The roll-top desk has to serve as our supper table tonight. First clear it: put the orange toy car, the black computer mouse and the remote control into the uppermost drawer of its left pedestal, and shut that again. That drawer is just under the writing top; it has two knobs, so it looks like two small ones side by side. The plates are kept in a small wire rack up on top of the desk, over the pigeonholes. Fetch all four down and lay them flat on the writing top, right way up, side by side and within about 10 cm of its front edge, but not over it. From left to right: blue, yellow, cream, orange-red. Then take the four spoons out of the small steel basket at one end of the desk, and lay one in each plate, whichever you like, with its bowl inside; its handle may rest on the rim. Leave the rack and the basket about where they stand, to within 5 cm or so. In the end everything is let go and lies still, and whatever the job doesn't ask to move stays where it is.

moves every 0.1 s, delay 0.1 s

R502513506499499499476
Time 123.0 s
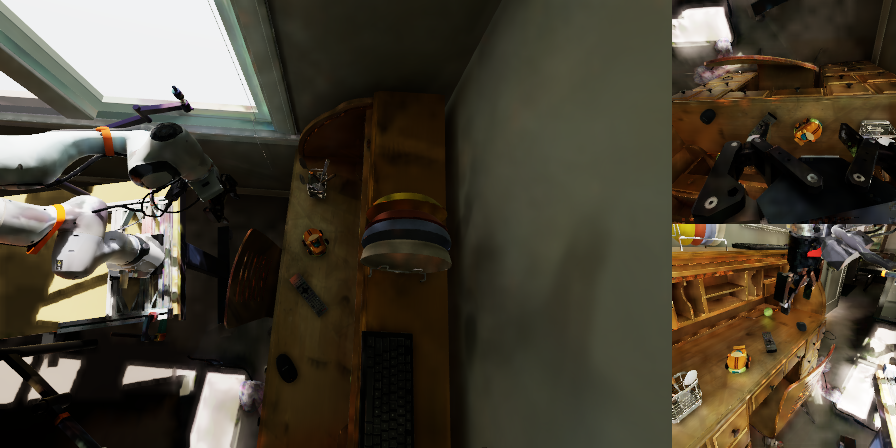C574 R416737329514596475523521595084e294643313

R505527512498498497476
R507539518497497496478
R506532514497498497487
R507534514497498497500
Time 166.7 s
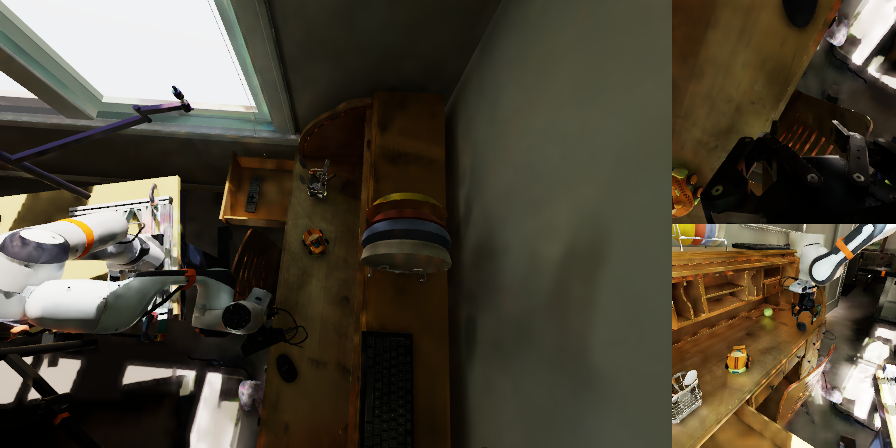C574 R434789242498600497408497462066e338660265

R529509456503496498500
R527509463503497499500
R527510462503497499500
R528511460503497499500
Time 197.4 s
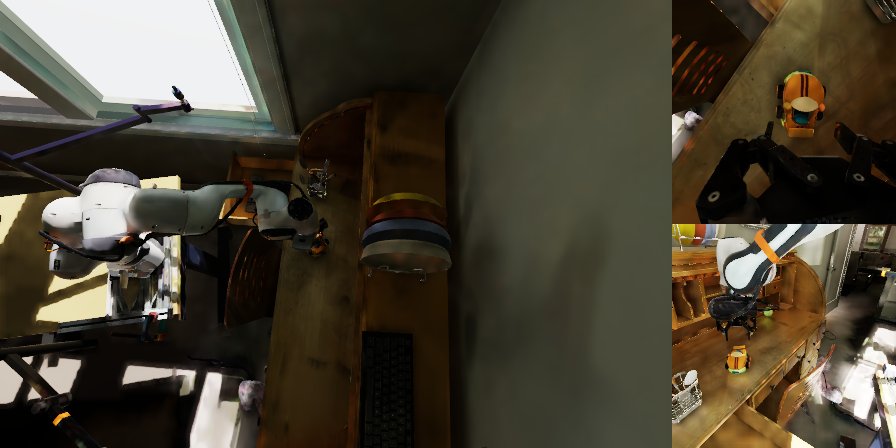C574 R476788319499600501583500556077e369671305

R504539507500514500508
R507544506500511499500
R508542505500508498500
R509536502500505498500
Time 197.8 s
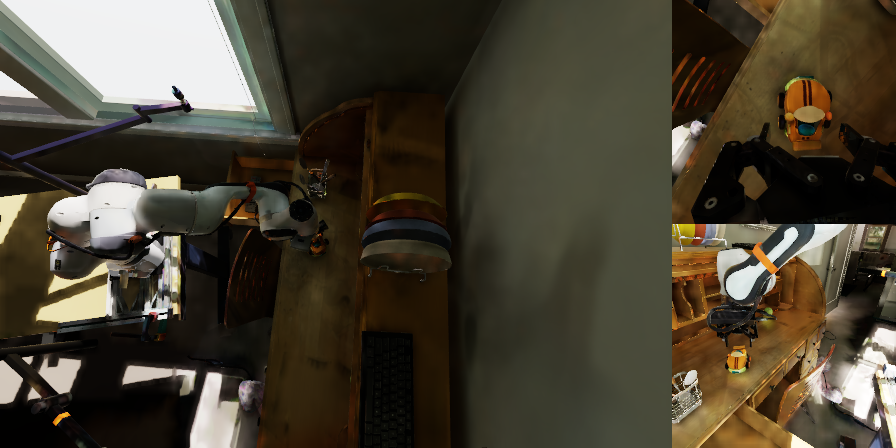C574 R475798320498600501588501548085e371673306

R510529501500504498500
R510523500500503498500
R510519501500502498500
R511517501500502498500
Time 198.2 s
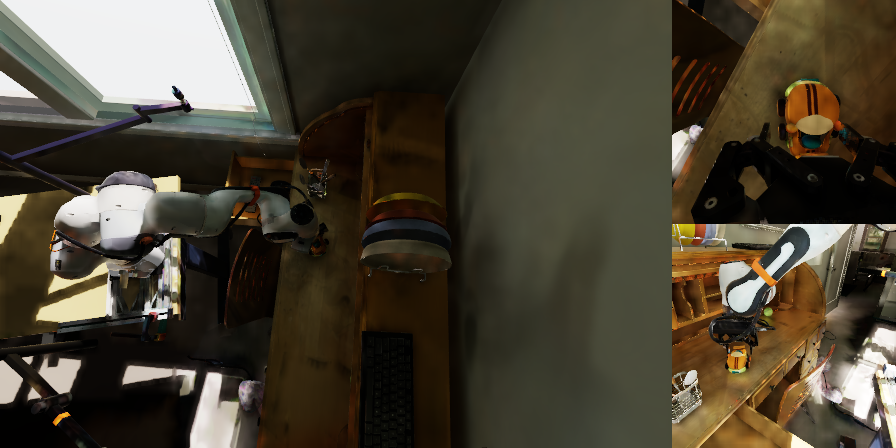C574 R475804320498600501588501547085e374677306

R511516501500502498500
R511516501500502498500
R511517501499502498500
R512515501499502498500
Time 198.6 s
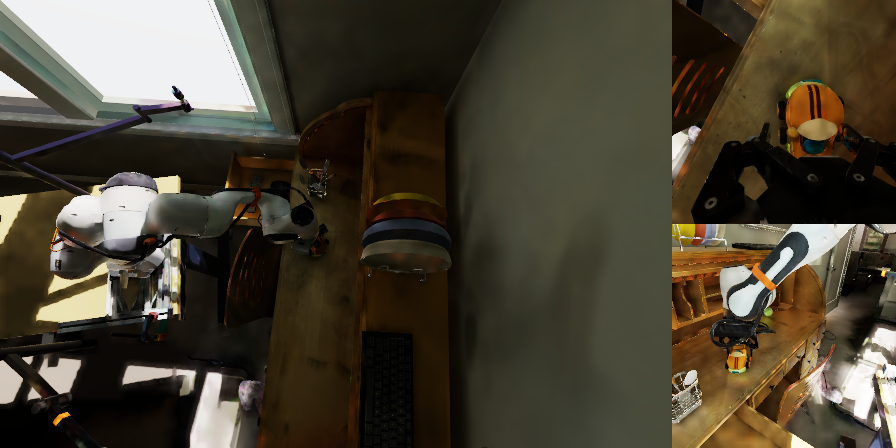C574 R475806320498600501588501547085e375678306

R511514501
R510512500
R510511499
R510511499
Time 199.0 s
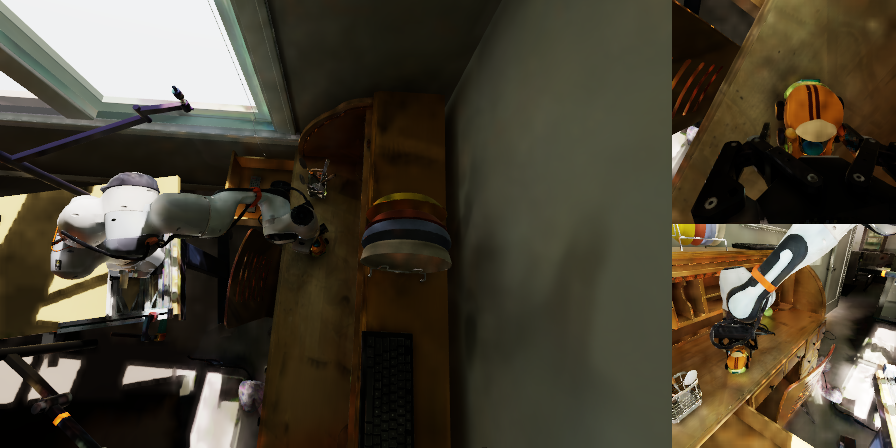C574 R475807321499600501588500547085e375679307

R509509499
R507507500
R506502500
R504498500
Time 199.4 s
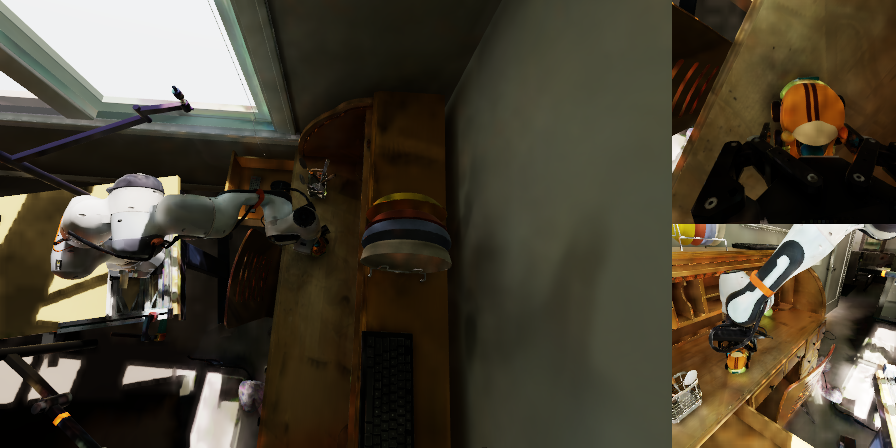C574 R477811321499600501589500545085e377681307

R502496500
R500496500
R498498500
R497498500
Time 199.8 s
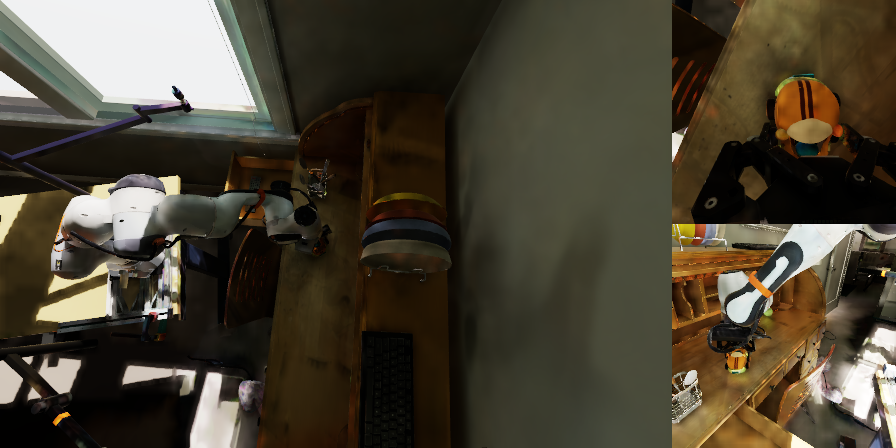C574 R478810321500600500589500545085e377682307

R497498500
R497498500
R497499500
R497499500
R497499500
R497499500
R497499500
R497499500
R497499500
R497498500
R497498500
R498499500
hold
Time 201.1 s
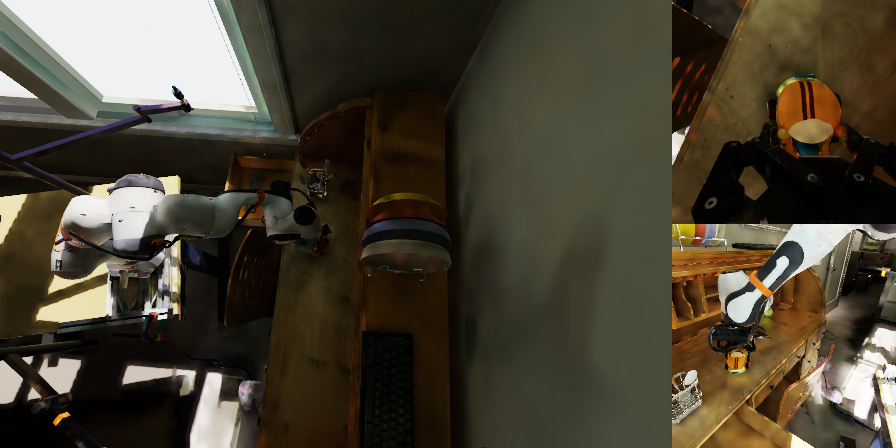C574 R478810321500600500589500545085e377681307

hold
hold
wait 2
R500500500501500500460
R500501500501500500460
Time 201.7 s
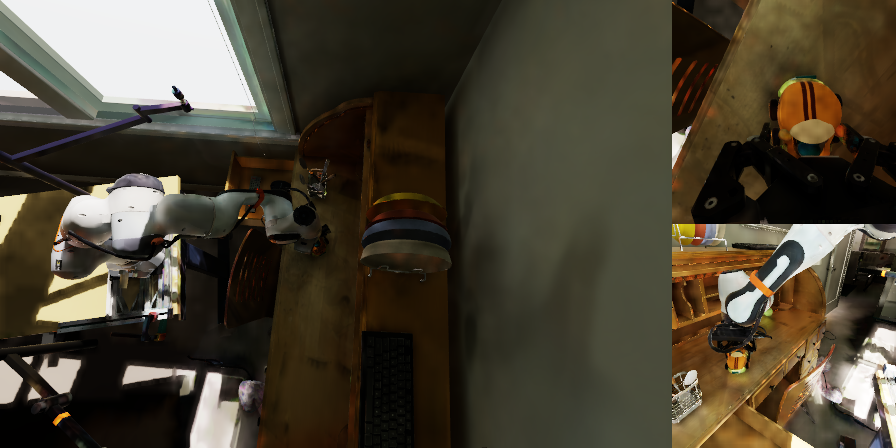C574 R477810321500600500589500545083e377681307

R500501500501500500460
R500501500501500500460
R500478500501500500460
R500456501501500500460
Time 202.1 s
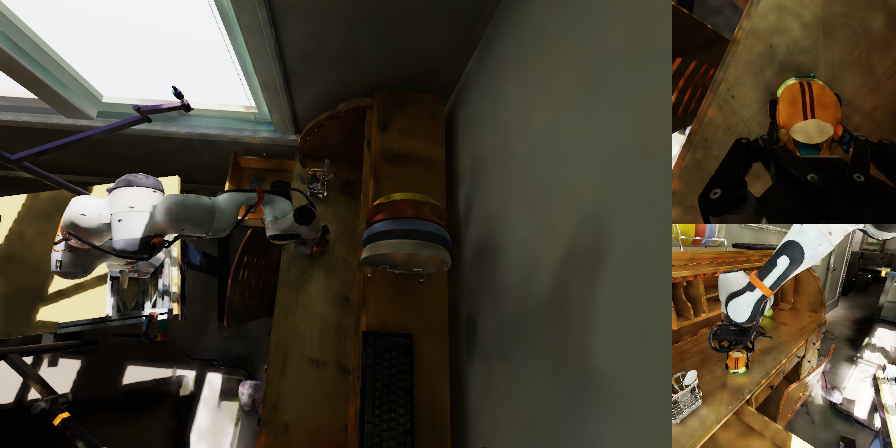C574 R477810321500600500589500545071e375679307

R485444511500495500460
R469439522500489500490
R456454529501485500490
R450471530500484501490
